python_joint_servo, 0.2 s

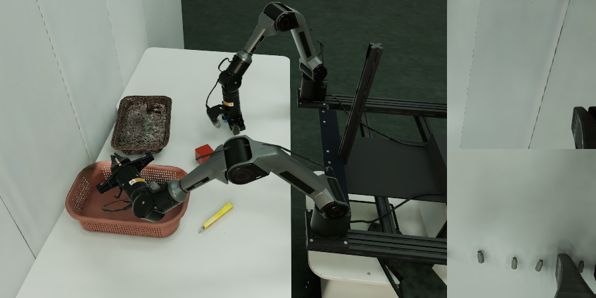R joints 31 118 -61 -3 44 5, 272 -153 14, -11 -6 -99, 47 -88 1, 22. L joints 12 137 -95 76 -66 116, 577 223 199, 62 -78 -9, 75 62 -25, 4. Camera 215 966 968, 6 -73 -69, -100 -9 1
right.servo_j([0.543, 2.058, -1.067, -0.058, 0.771, 0.081])
right.gripper.move(0.022)
left.servo_j([0.206, 2.398, -1.663, 1.332, -1.156, 2.024])
left.gripper.move(0.004)

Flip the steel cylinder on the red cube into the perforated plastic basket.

right.servo_j([0.545, 2.077, -1.054, -0.055, 0.746, 0.071])
right.gripper.move(0.023)
left.servo_j([0.213, 2.392, -1.662, 1.330, -1.150, 2.032])
left.gripper.move(0.000)
